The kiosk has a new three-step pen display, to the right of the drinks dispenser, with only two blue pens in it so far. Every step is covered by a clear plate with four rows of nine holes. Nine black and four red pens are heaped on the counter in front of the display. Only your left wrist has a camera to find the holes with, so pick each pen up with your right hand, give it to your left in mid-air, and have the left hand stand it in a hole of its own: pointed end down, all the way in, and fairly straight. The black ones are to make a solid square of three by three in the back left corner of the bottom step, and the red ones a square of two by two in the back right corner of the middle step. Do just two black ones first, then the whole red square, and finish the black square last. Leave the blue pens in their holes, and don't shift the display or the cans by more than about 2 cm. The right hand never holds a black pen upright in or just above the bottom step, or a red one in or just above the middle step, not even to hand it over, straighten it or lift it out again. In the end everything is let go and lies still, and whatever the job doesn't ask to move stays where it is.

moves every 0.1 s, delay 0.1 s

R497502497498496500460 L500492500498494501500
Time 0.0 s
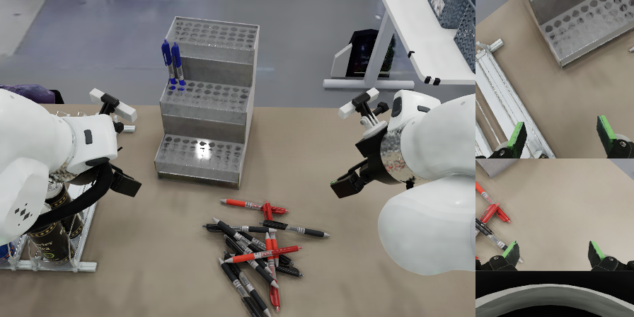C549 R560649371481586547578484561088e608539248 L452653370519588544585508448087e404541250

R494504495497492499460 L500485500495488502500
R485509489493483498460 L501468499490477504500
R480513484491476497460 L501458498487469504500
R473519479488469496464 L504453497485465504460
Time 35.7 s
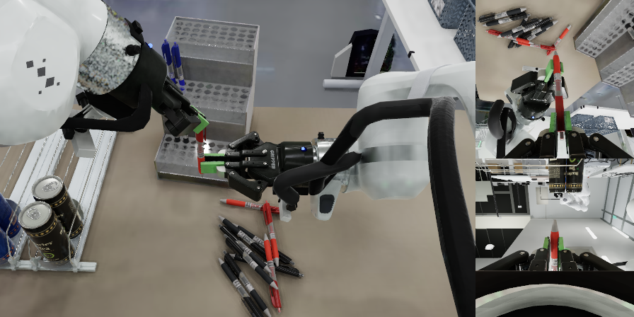C549 R492628358400500499501500400015e594546279 L495606358552581526455500589011e409542234

R513499500500500500509 L499498500
R522502500506500495500 L502498511500499500490
R527504500511499490500 L505498521500498500490
R525509500522496479500 L511498542500496500490
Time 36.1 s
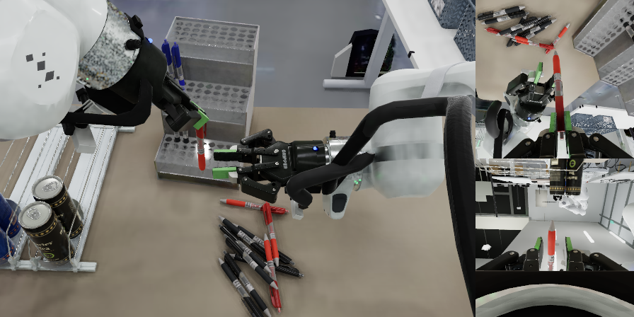C549 R499628358400505499501507400029e596544277 L495605360552581527454500589011e410542237

R521515499531493471500 L515499555500495500490
R517520500532489467500 L518498563501495500490
R515523498532485467500 L518498562501494500490
R517527501528481468500 L517497560500494500490
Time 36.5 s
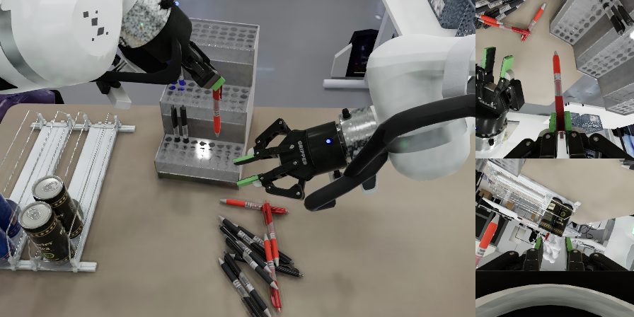C549 R508635357411546497526545415029e602541267 L501605383550581531447500585011e413542259

R516526501525480470500 L517498560500494500490
R516526501521478472500 L516500554500496500490
R515527501518478473500 L516503546500497500490
R515529502514477472500 L513505535
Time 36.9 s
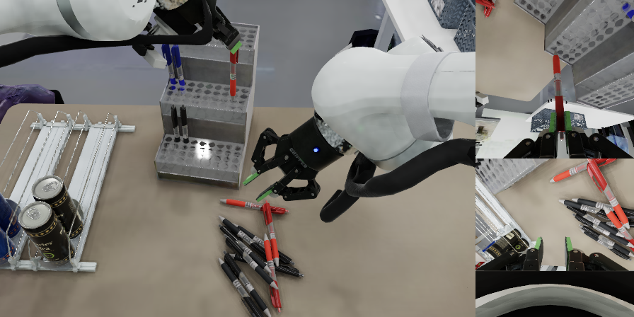C549 R515646357441581497571550450029e600541265 L507605407548580535441500581011e416549282

R514529502512475473500 L511507531
R515531502509473473500 L508506520
R516533502507473472500 L506503513
R512531502504479478500 L502500504
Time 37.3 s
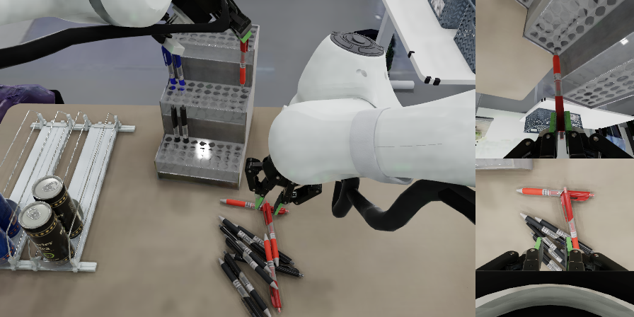C549 R522660357480598496598520492029e595543271 L511608419548580535440500580011e418555294

R506527502502485484500
R505517502501492492500
R501510502501498497500 Le506499497
R499502500 Le506499497
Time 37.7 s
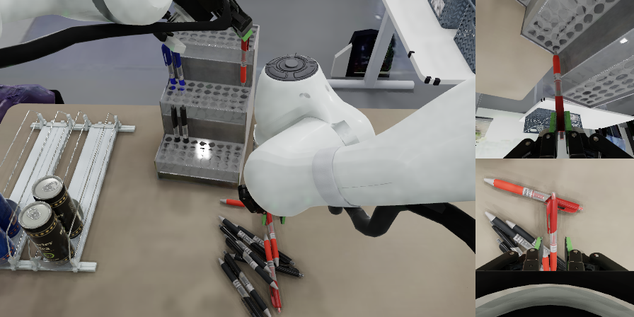C549 R525670357500600497599500512029e589546277 L511608419548580535440500580011e419556295

L501499499
hold
hold
L502500499
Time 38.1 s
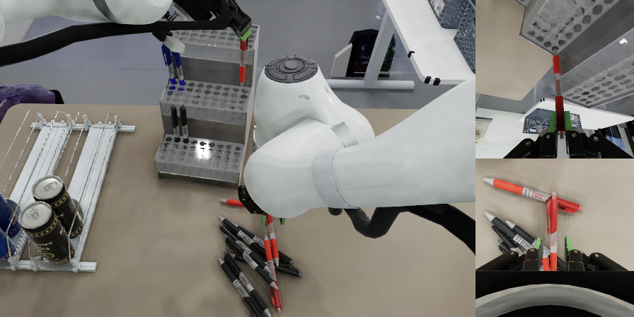C549 R525670357501600497599500512029e589546277 L511608419548580535440500580011e420556294

hold
hold
hold
hold
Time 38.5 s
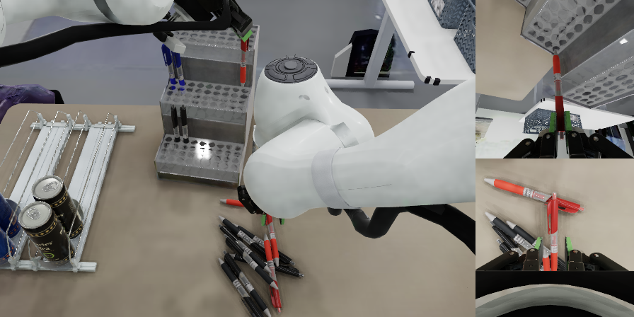C549 R525670357500600497599500512029e589546277 L511608419548580535440500580011e420556294

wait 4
R500502499 L501500501
R501503499 L502500502
R501505499 L504501503
R501506499 L504503504
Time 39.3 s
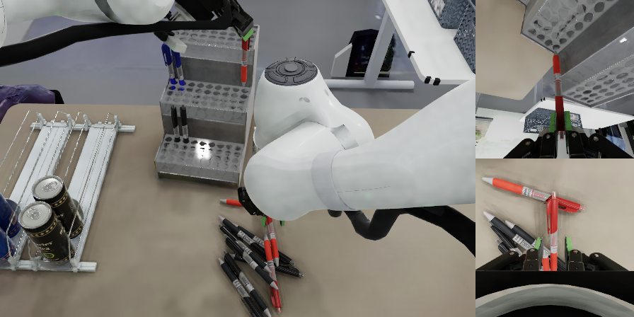C549 R525671357500600497599500512029e589546277 L512608419548580535440500580011e420556294

R500505499501499500500 L503503503501500501490
R500505500 L501503502
R500506500 L501504501
R500506500 L500506501
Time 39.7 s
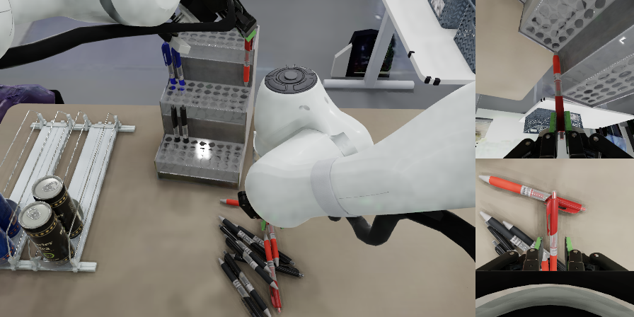C549 R526673357501600498599500513029e588547278 L513609420548580536441499581011e421557295

R500507501 L500507502
R500506500 L500507501e507500498
R500506500 L500506501e507500498
R500505500 L502506499
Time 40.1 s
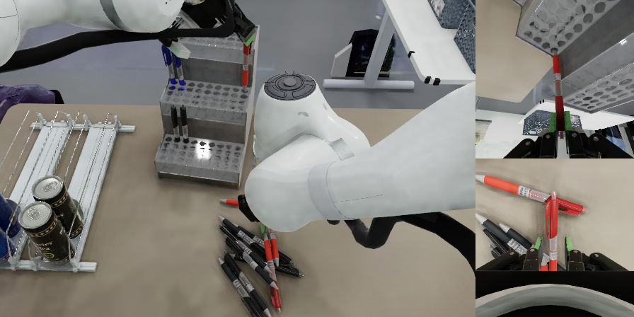C549 R526676357501600498599500513029e587547279 L513612421547580536441499580011e422557296

R500504500 L499507500
R500504500 L498507500
R500502500500500500472 L500505500
R500501500500500500472 L501505500
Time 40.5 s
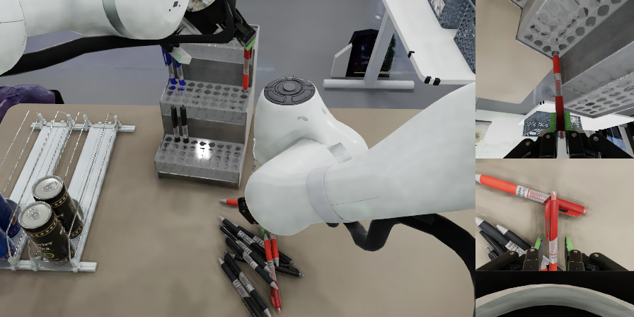C549 R526678357500600498599500513027e587548280 L513614421547580536440499580011e423557295

R500500500500500500475 L501503500
R500500500500500500485
R500500500500500500487
R500500500500500500487
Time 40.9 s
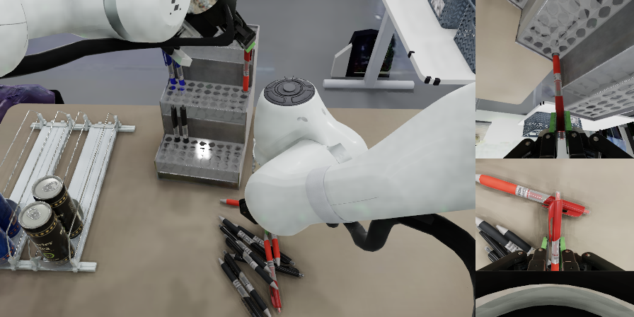C549 R526678357500600498599500513014e587548280 L513615421547580536440499580011e423557295

R500500500500500500487
hold
R500495500 L500501500500500500514
R500491500 L500501500500500500510
R497480500500497504490 L500500500500500500510
R495473499500494507490 L500500500
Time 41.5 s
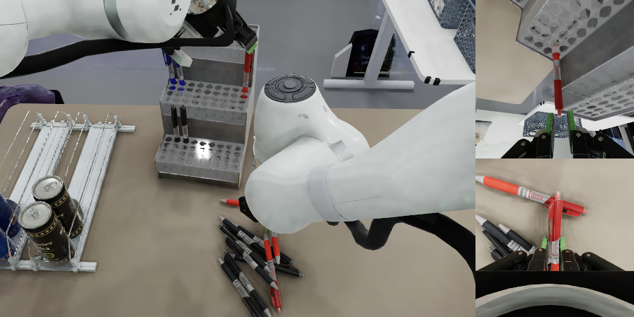C549 R525675357500600499599501513014e588547278 L513615421548580536441499580020e423557295

R491471498500489513490 L499497499
R489475498501484517490 L498494499
R486479499502483519490 L494487494500500500513
R487480499503484519490 L491482488499500500513
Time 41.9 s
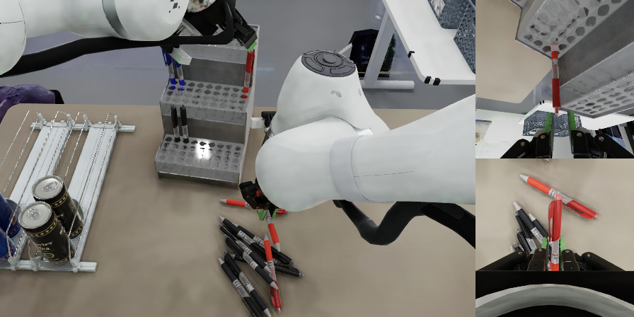C549 R521664357480598499593519532014e593544272 L513613420548580536440499580022e422556294

R485480498505485519490 L488484476499501500511
R486481498506485519490 L487491468499502501500
R486482498507485519490 L486499461499503500500
R485482499507486519490 L486501459500503500500
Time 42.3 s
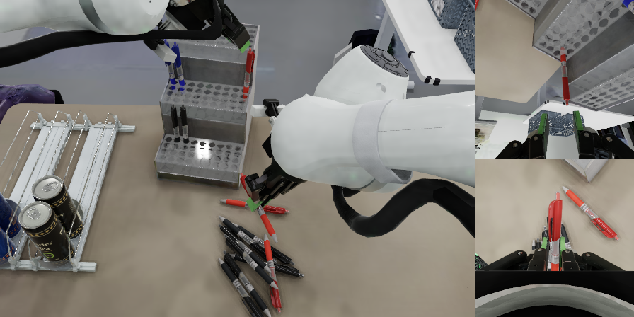C549 R515656357455589499575538554014e597542268 L508608410548581534442499582034e419550285

R486482500509487519490 L486502458500503500500
R486481499510486519490 L487501458500503500500
R486481499511487519490 L486501459500503499500
R486481500511488520490 L485502459500503499500
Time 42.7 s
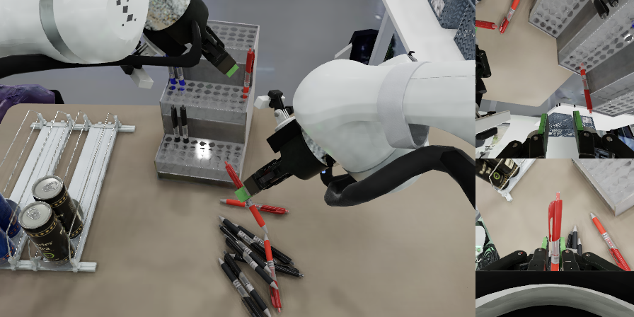C549 R509648357433575499550546573014e598541266 L503608393549581532446499584034e414544269

R485482500513489521490 L486502458
R485481500515489522490 L487501458500502500500
R484482500517490522490 L487501458500503500500
R484481501517491523490 L486501459499503499500e482499464
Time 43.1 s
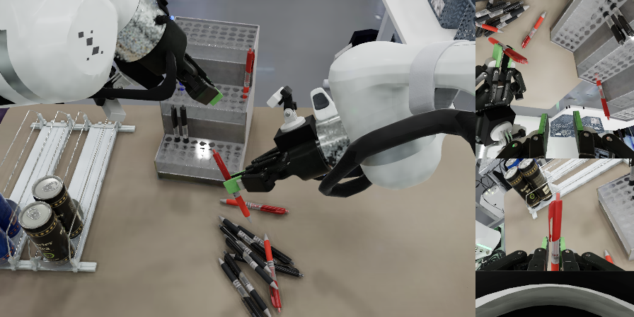C549 R503640357414552499523540589014e599541267 L497609376550581530450499586034e410541253

R483481501519493524490 L486501459499503499500e480501465
R483481502521494525490 L487501459499503500500
R484484501520496523490 L489501467499503500500
R485485502519497522490 L491499475
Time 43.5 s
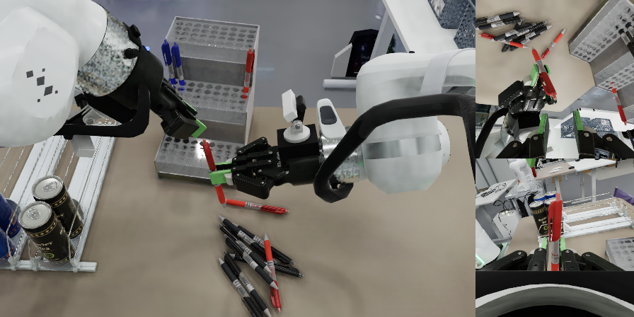C549 R495633357402520499502516599014e598543272 L492609359551582527454499589034e404542239

R490488502513499515490 L496500488
R494493502507500509490 L499500494
R498494502503500504490
R499496501
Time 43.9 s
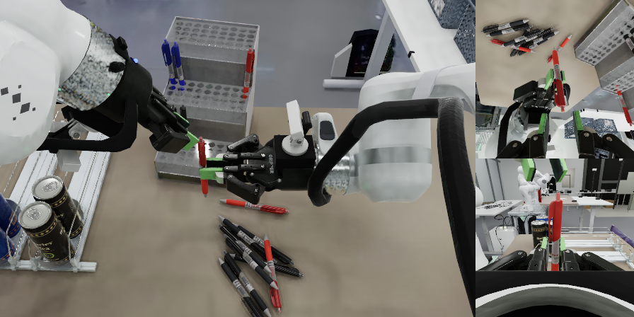C549 R492630357400502499499500600014e595545278 L490609354551582527455499589034e402543233

R500498502
R499496501
R500497501
R500497501
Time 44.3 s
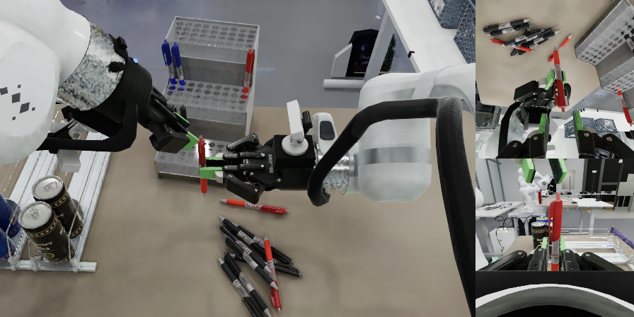C549 R492629357400502498498500600014e595545278 L490609354551582527455500589034e402543233

R500498501
hold
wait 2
L502504502
L504507504
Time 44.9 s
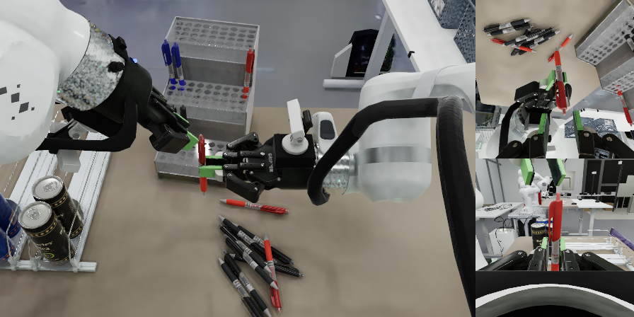C549 R492629357400501499499500600014e595545278 L490609354552582526455500589034e402542234

L508514508499500499500
L511518510498500499500
L511517510
L509512508
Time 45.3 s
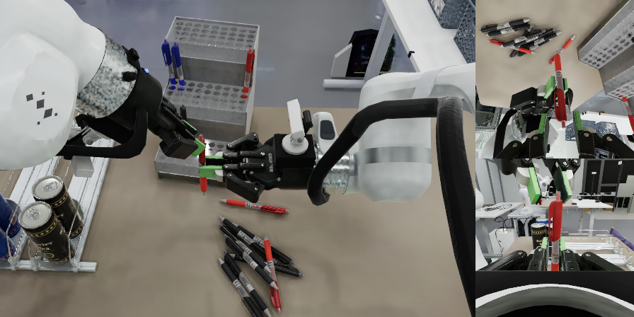C549 R492629357400501499499500600014e595545278 L493616357552582524455502589034e403542238

L505506503500500500466
L503503502500500500466
L502500502500500500469
R500499500 L502499502500500500479
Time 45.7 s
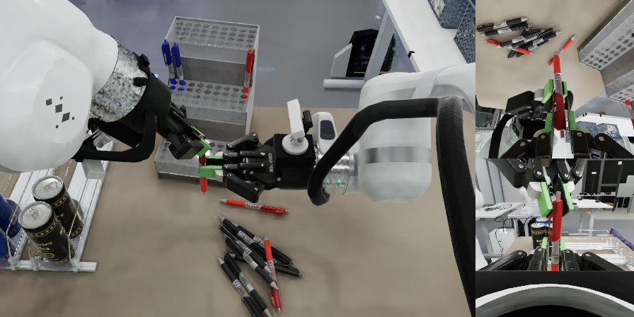C549 R492629357400501499499500600014e595545278 L495618358552582524455503589018e405541242

R500498499500500500515 L500498502500500500484
R500497499500500500515 L500498502500500500484
R506497499500500500515 L500497502500500500484
R512499500500500499506 L500497502
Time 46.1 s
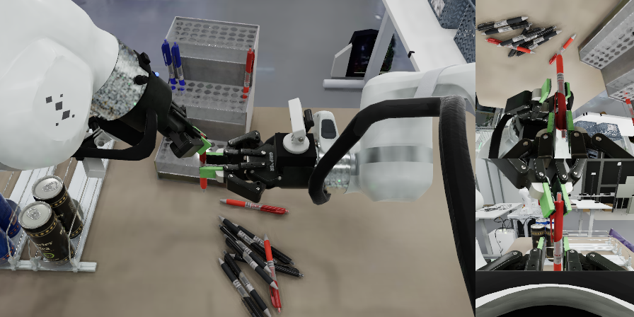C549 R492628357400501499499500600026e595545277 L495617358553582524455503589015e405541242

R521503502500500494500 L502493512501498500490
R524505504499500489500 L502489521501496500490
R520511508497500476500 L506482539502492501490
R515518510496500467500 L509477551502490501490
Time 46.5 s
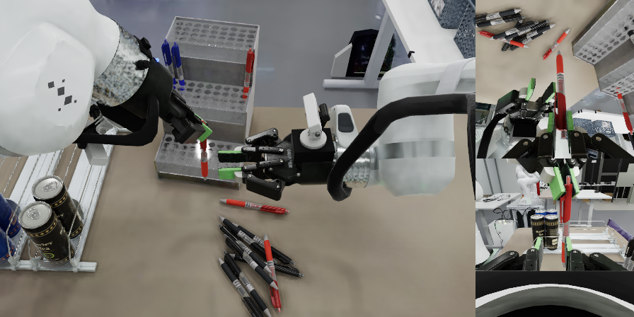C549 R501630358401514499499501600029e598543273 L496613364552581527451502587015e406541245

R510520513497501463500 L511478559502491501490
R509525512497502464500 L511482561501493500490
R511529513497502466500 L510489562500496500490
R510526513498502469500 L511493562
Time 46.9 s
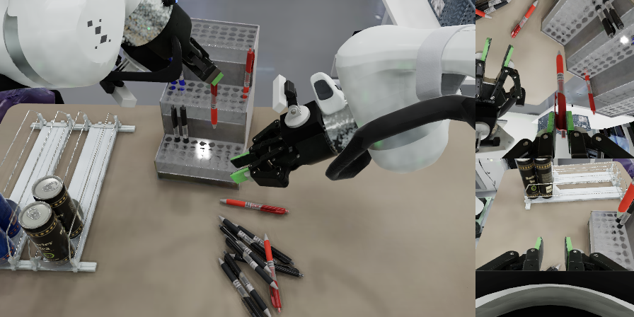C549 R506640363421561499503505600029e599542268 L499605388548580535441500581015e412542262

R509527513498503471500 L512500557
R509527512499503472500 L512502551
R508527512499503473500 L512505540
R509528513499503473500 L510506534
